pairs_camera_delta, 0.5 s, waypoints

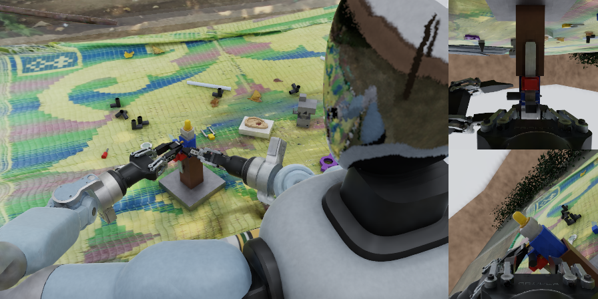R -83 6 1067, -81 -24 53, 49 22 84, 51. L -122 -8 1072, 71 -47 53, -71 -47 53, 24. Camera 883, 0 -75 -66

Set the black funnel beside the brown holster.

R: position x=+64 y=+8 z=+2 rotation rx=+1.0 ry=+3.8 rz=-3.6 grip=+12 | L: position x=+0 y=+0 z=+0 rotation rx=+0.0 ry=+0.0 rz=-0.1 grip=+1
